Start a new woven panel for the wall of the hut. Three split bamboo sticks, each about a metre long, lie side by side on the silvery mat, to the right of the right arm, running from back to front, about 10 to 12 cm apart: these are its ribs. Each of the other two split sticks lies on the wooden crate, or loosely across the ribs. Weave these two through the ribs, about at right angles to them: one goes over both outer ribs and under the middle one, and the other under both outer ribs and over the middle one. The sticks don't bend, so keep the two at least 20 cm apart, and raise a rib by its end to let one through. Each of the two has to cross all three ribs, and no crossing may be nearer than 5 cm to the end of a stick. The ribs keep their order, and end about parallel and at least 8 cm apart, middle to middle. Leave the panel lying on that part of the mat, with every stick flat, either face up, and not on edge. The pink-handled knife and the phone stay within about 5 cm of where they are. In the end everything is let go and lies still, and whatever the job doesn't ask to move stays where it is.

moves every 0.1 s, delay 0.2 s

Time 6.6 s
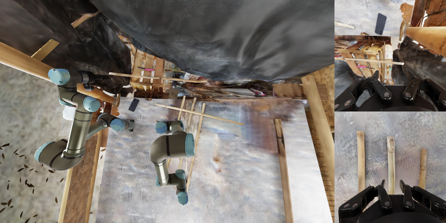C581 R518766128500600500403500525050 L362673349503587549400500505088

R500512500
R500512500
R500507500
R500504500
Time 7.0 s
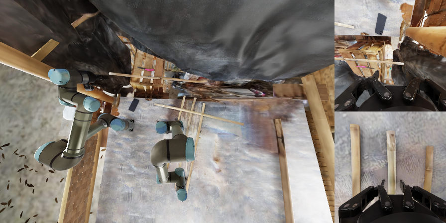C581 R518772128500600500403500524050 L362673349503587549400500505088

R500501500500500500460
R500500500500500500460
R500500500500500500460
R500500500500500500466
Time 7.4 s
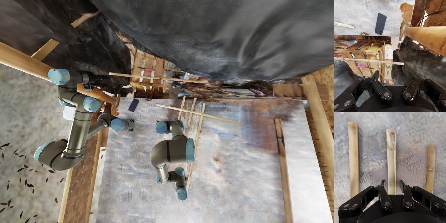C581 R518773128500600500403500524050 L362673349503587549400500505088

R500500500500500500474
R500500500500500500474
R500500500500500500474
hold
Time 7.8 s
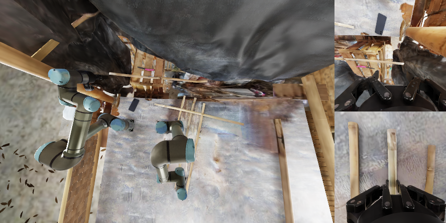C581 R518773128500600500403500524026 L362673349503587549400500505088

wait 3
R498493492
R496485484
R491486465
R487493452
R484500443
R484500443
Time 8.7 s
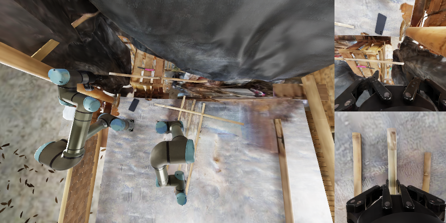C581 R516770120500600501403500524026 L362673349503587549400500505088

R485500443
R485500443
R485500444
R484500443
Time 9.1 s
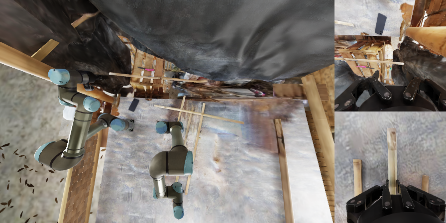C581 R510770099500600500403500524026 L362673349503587549400500505088

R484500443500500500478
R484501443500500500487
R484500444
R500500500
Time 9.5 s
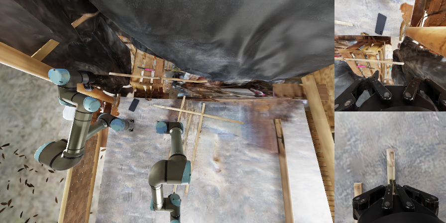C581 R505770079500600500403500524002 L362673349503587549400500505088

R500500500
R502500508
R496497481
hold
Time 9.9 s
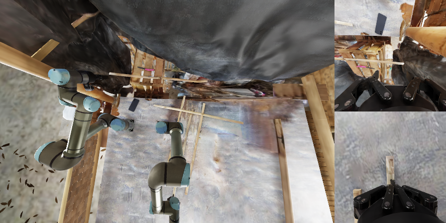C581 R503770075500600501403500524000 L362673349503587549400500505088

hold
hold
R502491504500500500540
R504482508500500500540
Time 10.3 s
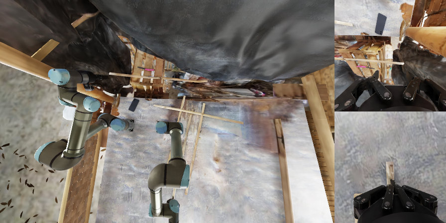C581 R502770071500600501403500525000 L362673349503587549400500505088

R515475516500500500540
R524474521500500500537
R529477522500500500525
R527479520499500500512
